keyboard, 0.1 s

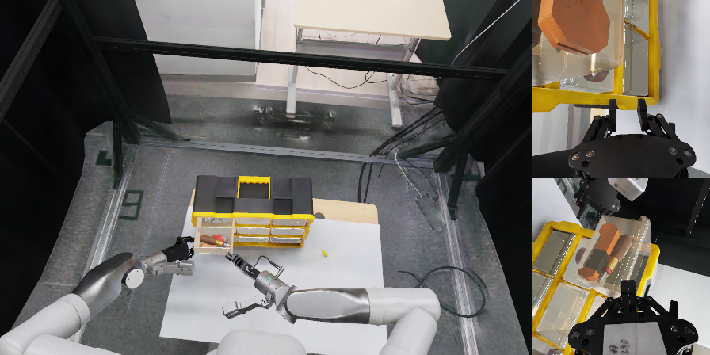R -86 1038 302, -71 40 59, -38 -91 17, 0. L -226 1198 393, 65 53 54, 4 69 -72, 24. Camera 1346, 2 87 49, 100 -2 0

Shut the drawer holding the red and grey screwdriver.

R> a6 f5 s1 j1 L> d2 f7 s3 i1 x1
